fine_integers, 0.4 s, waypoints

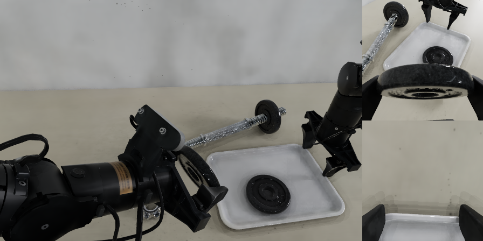R 384 -338 24, 2 -1 -100, -99 -15 -2, 80. L 240 -32 174, 50 -70 -51, -81 -59 2, 94. Camera 7 -10 487, 75 0 -66, -2 -100 -2
38378,-33789,2442,-23780,20346,-340,7965,23955,-3223,17408,21412,-10670,11951,9374

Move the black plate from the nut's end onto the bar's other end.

38786,-31285,1842,-24265,20017,-11,7964,23961,-3225,17414,21426,-10683,11941,7498
